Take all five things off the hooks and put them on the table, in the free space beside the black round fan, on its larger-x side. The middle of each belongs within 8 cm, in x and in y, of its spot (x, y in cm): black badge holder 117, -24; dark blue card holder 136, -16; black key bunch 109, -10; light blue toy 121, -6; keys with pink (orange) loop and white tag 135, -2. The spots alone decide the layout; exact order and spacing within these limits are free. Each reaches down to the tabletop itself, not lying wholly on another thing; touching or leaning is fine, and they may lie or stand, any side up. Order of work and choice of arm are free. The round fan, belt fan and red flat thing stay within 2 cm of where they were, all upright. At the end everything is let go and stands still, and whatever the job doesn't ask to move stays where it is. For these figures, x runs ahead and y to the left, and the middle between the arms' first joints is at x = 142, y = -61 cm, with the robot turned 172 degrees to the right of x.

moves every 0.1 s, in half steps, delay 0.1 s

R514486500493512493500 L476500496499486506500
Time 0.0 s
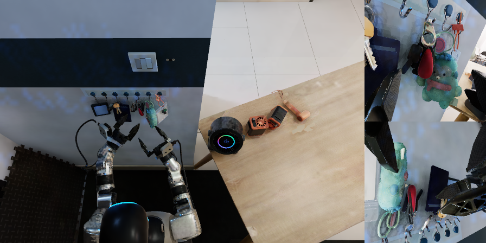C564 R463734355441463571575508566080e503750277 L450725366562470573567472432080e427745285

R526474502486522486500 L451500491500472512500
R532460501483528479500 L435494486501462518500
R532456501483530477500 L429488487503458519500
R536460505481532477500 L428490491501458520500
R537464508479532479500 L428492493499458520500
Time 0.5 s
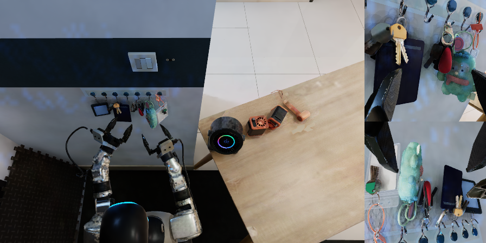C564 R469727355452479585586506550080e504750276 L438725363544477587585480451080e425748280

R538468516476532482488 L426494495497458520500
R537470522476534484488 L424496497495458519500
R542476533476536486481 L421496498493458519500
R541480538473538488487 L421498502493458519500
R542484543471538490480 L420500504491458519500
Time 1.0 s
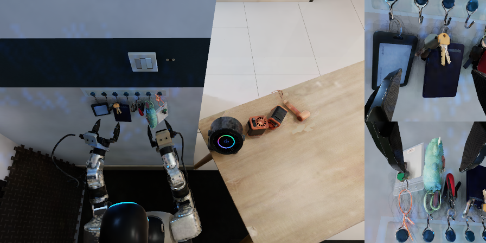C564 R476719360472498596596501528057e501747285 L423724363519484597597491479080e422749278

R540486544471538490486 L418500506491458519500
R530504531477526492493 L424498505491460519500
R522514515486516496500 L433496504491466517500
R512512504494506497500 L443498504494472513500
R506502503 L461498502497482510500
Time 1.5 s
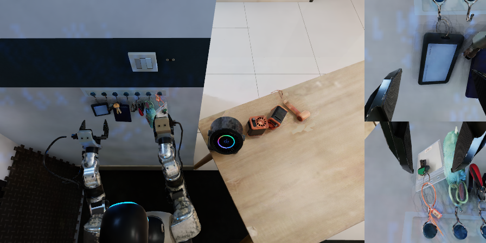C564 R480717365487510599599500513044e495741294 L409724364496491599600503505080e420748279

R504502503 L467500501495484507500
R504500503 L469498501497484508500
L469498501497484508500
L471498502497486508500
L473498502497488508500
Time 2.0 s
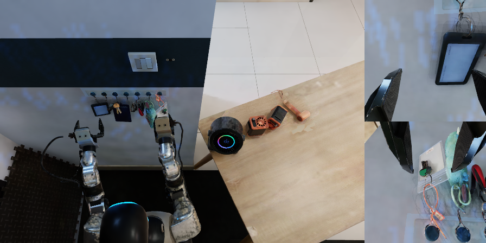C564 R480717366488511599599500512044e495740294 L404724365486493599599507514080e419747280

L473498502497488508500
L476500500497488506500
L480498501497490506500
L486500500497494504500
L490500500
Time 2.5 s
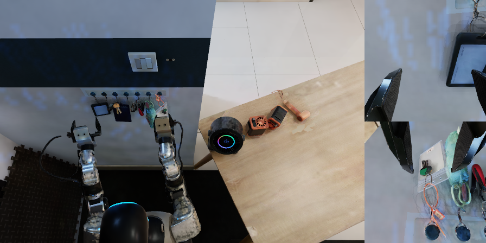C564 R480717366488511599599500512044e495740294 L401724365481494598598510520080e419746281

L492498499
L492498499
L492498499
L492496499
L494496499
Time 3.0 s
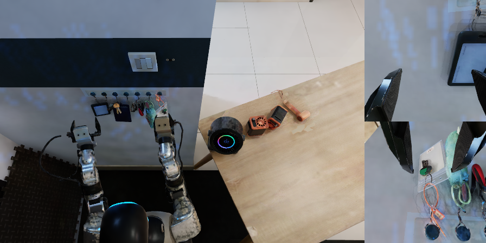C564 R480717366488511599599500512044e495740295 L400724365481494598597511520080e419746281

L496498499
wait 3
R496500530
R491500559
R491502559
R494508552
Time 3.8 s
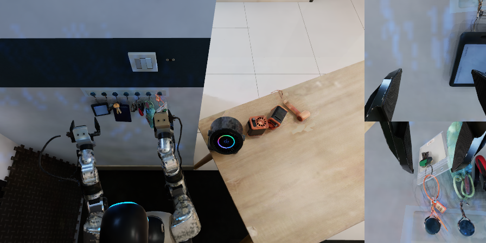C564 R479717373488511599599499512044e495738297 L400724365480494598597512521080e418746281

R495506548
R496502542
R498504530
R500500516502500502460
R499498506502500502460
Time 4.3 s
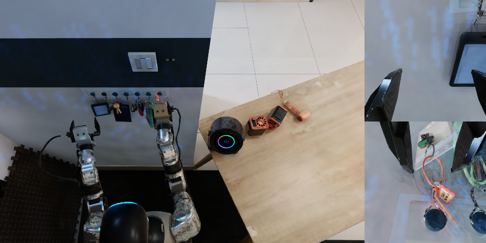C564 R478718381488511599599500512030e495735300 L400724365480494598597512521080e418746281

R500500502500500500470
R500498500500500500477
R500498500500500500477
R500498500500500500477
R499490496
R500480490
R500472484
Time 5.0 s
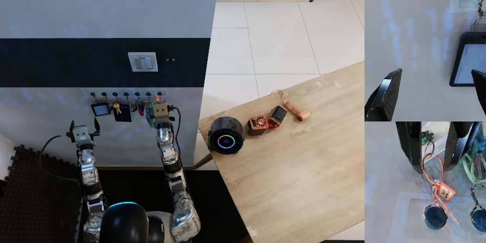C564 R478718380488512599599499512023e495734301 L400724365480494598597512521080e418746281

R499466478
R502470470
R505476466
R502482472
R506490477
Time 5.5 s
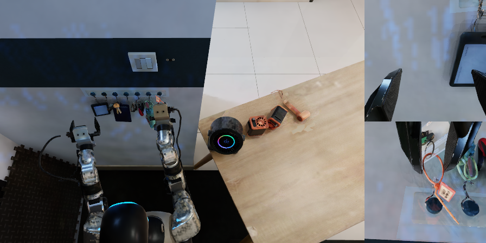C564 R479712375489511599599499511023e494733301 L400724365480494598597512521080e418746281

R505494481
R507494481
R509496483
R508496485
R508496485
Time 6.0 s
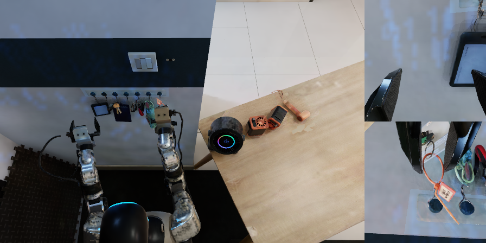C564 R481710371489511599599499512023e494734301 L400724365480494598597512521080e418746281

R506496485
R503498490
R503502494
hold
hold
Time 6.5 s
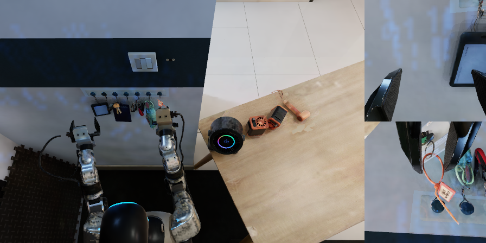C564 R482709370489511599599499511023e495734301 L400724365480494598597512521080e418746281

hold
hold
hold
hold
hold
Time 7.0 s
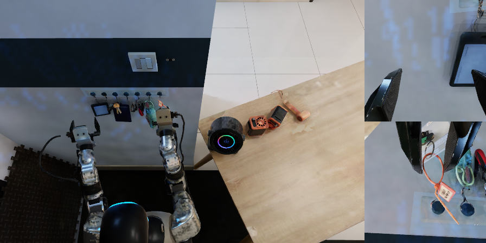C564 R482710370488511599599499512023e496734301 L400724365480494598597512521080e418746281

R527486498507504497490
R555474494511510492490
R574466491514512488490
R548478493509506493490
R550480493509506493490
R558476491512510490490
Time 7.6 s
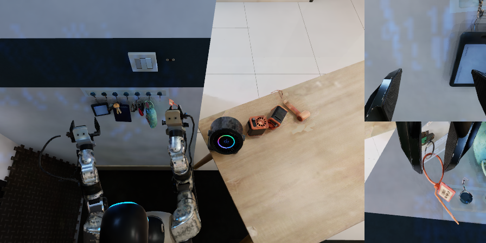C564 R493705368494504600600492506023e503734301 L400724365480494598597512521080e418746281

R576468489514514486490
R552476492509508491490
R554476490509508491490
R563478485508510487490
R580472482511516483490
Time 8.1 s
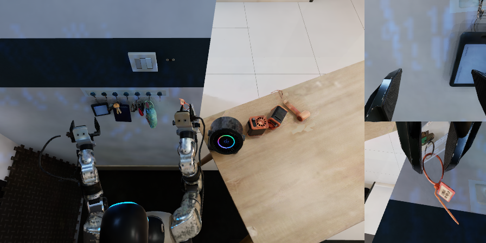C564 R507699366502496600598482497023e512733300 L400724365480494598597512521080e418746281

R555480486508510489490
R555482486506510487490
R567482482505514482490
R582478478505518479490
R584482478501518478490
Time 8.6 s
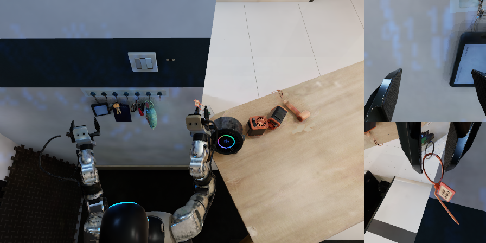C564 R521695363510491599594468488023e524732296 L400724365480494598597512521080e418746281

R586486479500518476490
R582490480499518478490
R586500482495518479490
R590502481491520478490
R588500483491520480490
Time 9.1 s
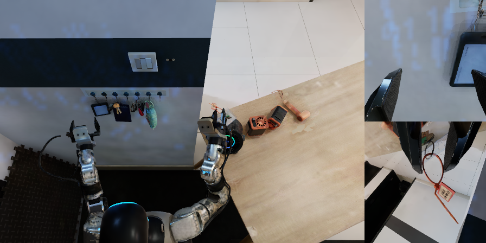C564 R538695359518493598584450481023e535729288 L400724365480494598597512521080e418746281

R585506484491520482490
R589516485486520484490
R589516483486520484490
R588518481486520484490
R588524479486520486490
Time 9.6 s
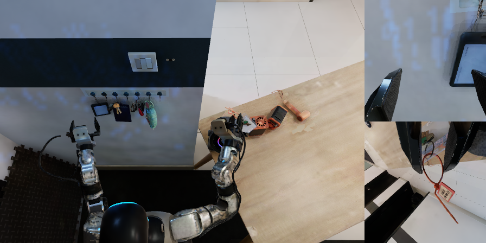C564 R553701356528503596575437480023e541727280 L400724365480494598597512521080e418746281

R590528477484520485490
R587528475482518485490
R585530472482518487490
R583534470482518487490
R562516475489514490490
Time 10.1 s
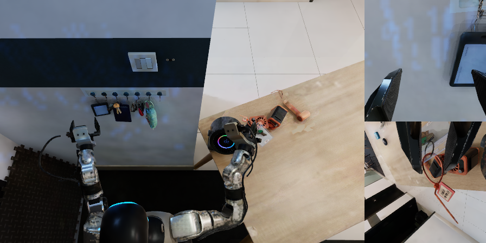C564 R569712352537516591567428485023e544725272 L400724365480494598597512521080e418746281

R561516473489514490490
R564524467487514490490
R575536461481516489490
R557518470489514492490
R555518468489514492490
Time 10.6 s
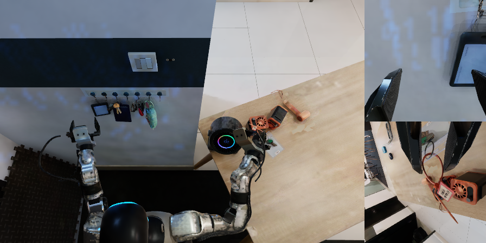C564 R579721346544526586563423491023e546725267 L400724365480494598597512521080e418746281

R559526460487514492490
R568538452481514491490
R552520463489512494490
R551520459489512494490
R552524453487512494490
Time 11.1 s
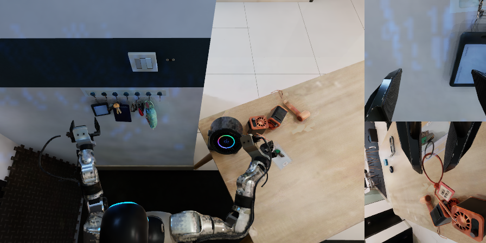C564 R587730340549535580561421498023e546724263 L400724365480494598597512521080e418746281

R561538442481514493490
R547520458489512494490
R545520454489512494490
R547526444487512494490
R554534433483514493490
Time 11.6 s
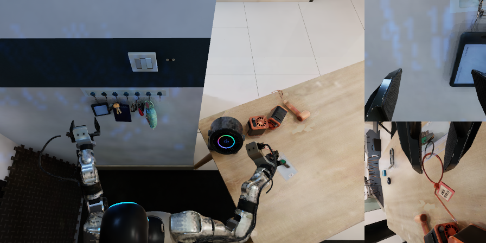C564 R594740330554545572560420505023e546724259 L400724365480494598597512521080e418746281

R542518452489510494490
R540516449489510494490
R541522439484512496490
R545532426482514495490
R539518443489510494490
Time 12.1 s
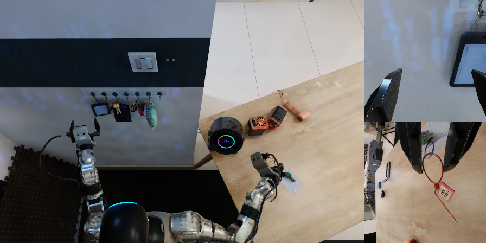C564 R600749319557553563560421513023e546724254 L400724365480494598597512521080e418746281

R535514445489508494490
R536518433485512494490
R538526419482514495490
R534514438488512496490
R529512440488510496490
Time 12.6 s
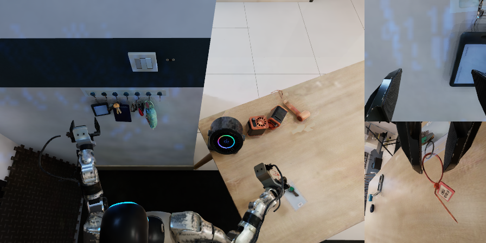C564 R604756308559560554560423519023e545723250 L400724365480494598597512521080e418746281

R529516429484510496490
R531522414482512495490
R528512433486510496490
R526510433488510496490
R525512425484510496490
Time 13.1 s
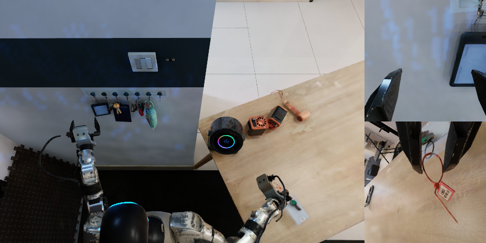C564 R606763296560565546562426525023e543723246 L400724365480494598597512521080e418746281

R526520409481512495490
R525510431487510494490
R519526456493508495490
R518542474497506495490
R518544476497506495490
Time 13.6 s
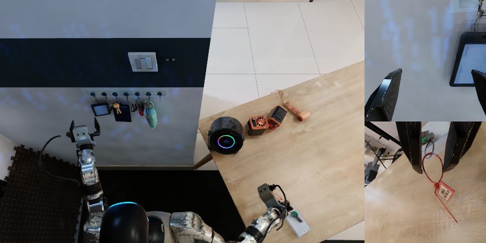C564 R607771288561569540563428528023e542724244 L400724365480494598597512521080e418746281

R518536474495506493490
R516520474497506493490
R516510476497504495490
R518498476497504495514
R516496476497504495511
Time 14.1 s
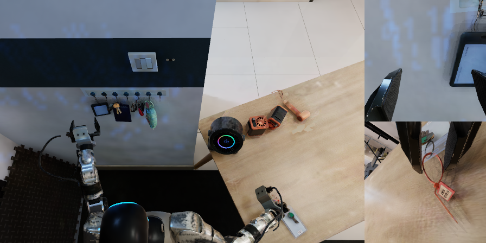C564 R607777287562568540562427528024e542728247 L400724365480494598597512521080e418746281

R513494478496506497508
R511494477496506497500
R511494477496506497500
R511494479496506497500
R498478473498506498500
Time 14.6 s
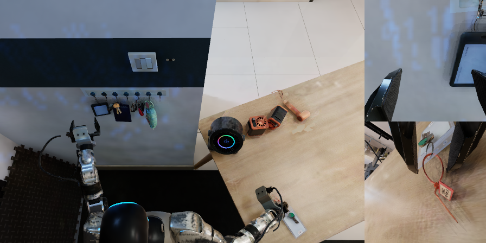C564 R608777286562568539562427528033e541726245 L400724365480494598597512521080e418746281

R484464469
R460432472
R448402484
R462424494
R482458509506498499500
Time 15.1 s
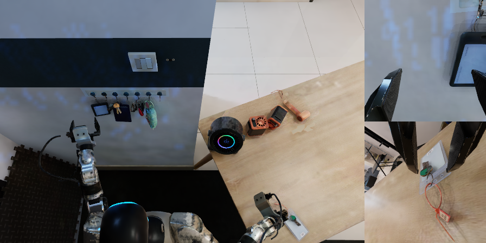C564 R600765278563569536563428529033e538722235 L400724365480494598597512521080e418746281

R500484510
R504490501
R504490499
R504492501
R504494501
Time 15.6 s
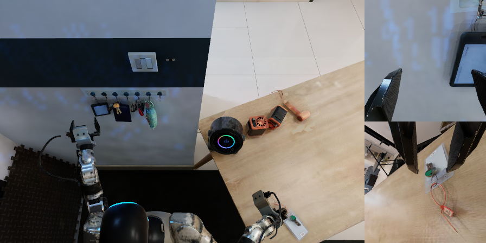C564 R600764279563568537563427528033e538721233 L400724365480494598597512521080e418746281

R502496498
R502496498
hold
hold
hold
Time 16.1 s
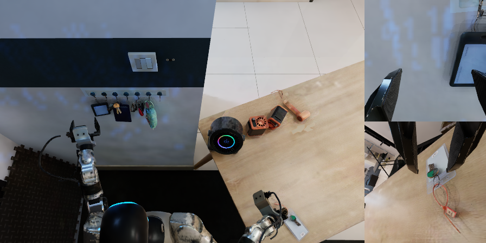C564 R600763279563568537562427528033e537721233 L400724365480494598597512521080e418746281

R483488522512494500500
R465476545524488502500
R463474547526488504500
R458472548528488504500
R452470553529486506500
R454474550527486506500
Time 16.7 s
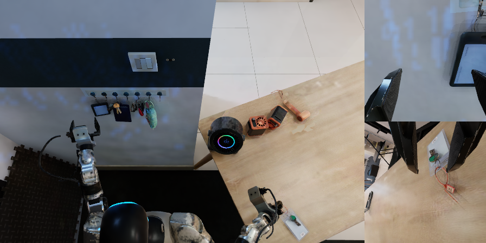C564 R593758288558561553562424519033e535722231 L400724365480494598597512521080e418746281

R448476551525484506500
R439478554527484508500
R439480554527484508500
R436484551527484510500
R430488550525482512500
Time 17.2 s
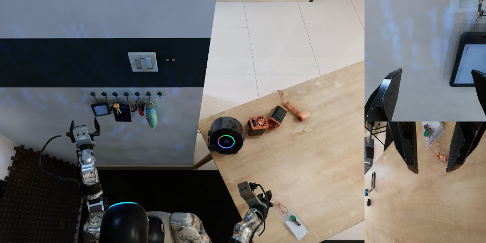C564 R582754299549552570564424511033e531726230 L400724365480494598597512521080e418746281

R426492550524482514500
R422494551524482514522
R418498550524482516522
R416500548524482518512
R414502548521482519506
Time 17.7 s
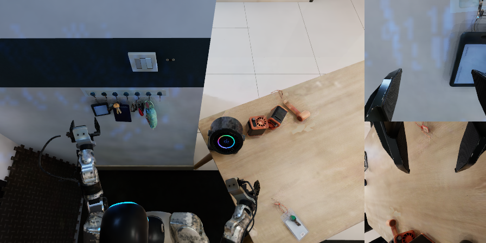C564 R567753308536543583570429506054e527731230 L400724365480494598597512521080e418746281

R412504547521482521505
R410504547521484523500
R408506545520484525500
R406506545520484525500
R409506543520484525500
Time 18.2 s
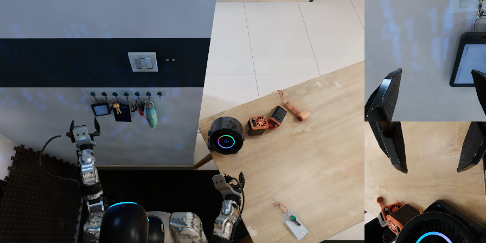C564 R551754317523535591580440503058e523736233 L400724365480494598597512521080e418746281

R407502543520484525500
R406500545518484525500
R402498544518484525500
R402498544516486527500
R403498542516486527500
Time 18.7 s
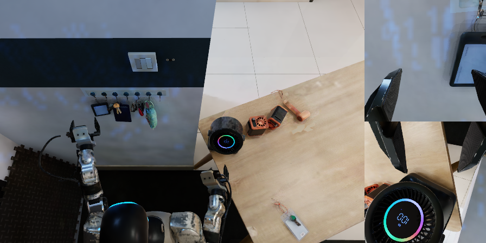C564 R534755325510526596589455503058e518742237 L400724365480494598597512521080e418746281

R400494544516484527500
R425494531513488518500
R425494531511488518500
R416490534513486520500
R429490528509488518500e489514521 Le500500500
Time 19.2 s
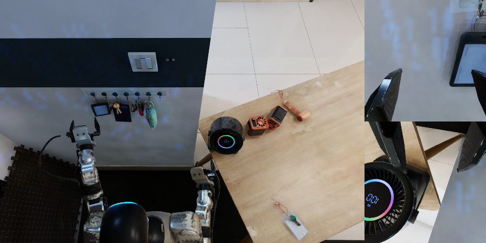C564 R520755332502518598594467504058e514746241 L400724365480494598597512521080e418746281

R425490527509488518500
R438490521508488515500
R451490517508490511500e498506514 Le500500500
R469490507505492507500e511500506 Le500500500
R442482520508488513500
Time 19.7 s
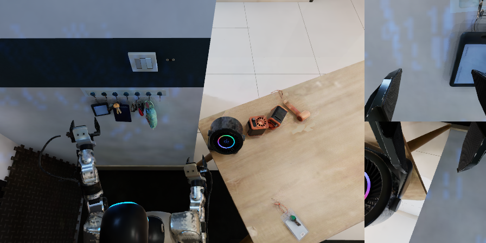C564 R514755335498515599596472506058e512748244 L400724365480494598597512521080e418746281

R417480530511486520500
R427482526509488518500e488512528 Le500500500
R423486525510488516500
R436484521508488513500
R447484514506490511500e495506519 Le500500500
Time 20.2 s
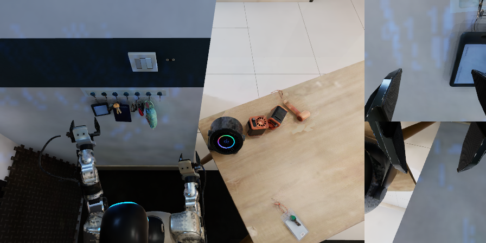C564 R504754340493510599598481508058e512749249 L400724365480494598597512521080e418746281

R439478517508488511500
R443478516508488511500e496506524 Le500500500
R423474525510486516500
R413470529511486518500
R421472525510488516500
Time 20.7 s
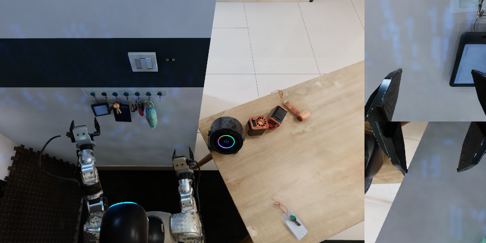C564 R496751345490506599598485511058e510751253 L400724365480494598597512521080e418746281

R444482510507488509500e493504521 Le500500500
R437472515509488509500
R441470513509488509500e496504530 Le500500500
R424464521510488514500
R439474513507488509500e494502529 Le500500500
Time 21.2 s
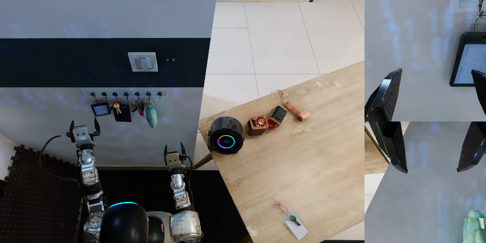C564 R490749349488502599599489512058e508752259 L400724365480494598597512521080e418746281

R450478509505490509500e500500524 Le500500500
R442474509507488509500
R437470513506488511500
R446474508507488509500e490500525 Le500500500
R444470508507488509500
